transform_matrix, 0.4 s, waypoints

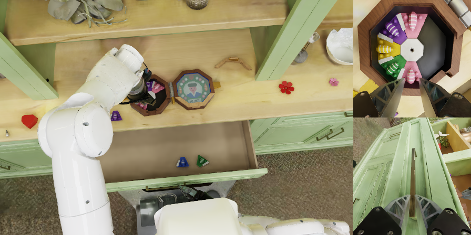R 213 -1 66, 63 75 -19, 29 0 96, 9. L 528 124 245, 5 -5 -100, -65 -76 1, 22. Camera 89 35 1233, 34 -4 -94, -11 -99 0
right matrix: -0.717 0.294 0.632 0.213 0.661 0.000 0.750 -0.001 0.220 0.956 -0.195 0.066; gripper: 0.009
left matrix: 0.757 -0.651 0.053 0.528 -0.649 -0.759 -0.055 0.124 0.076 0.007 -0.997 0.245; gripper: 0.022

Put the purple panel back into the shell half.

right matrix: -0.720 0.295 0.628 0.211 0.657 -0.003 0.754 0.000 0.224 0.956 -0.191 0.067; gripper: 0.000
left matrix: 0.928 -0.365 0.078 0.508 -0.364 -0.931 -0.032 0.176 0.084 0.001 -0.996 0.278; gripper: 0.029
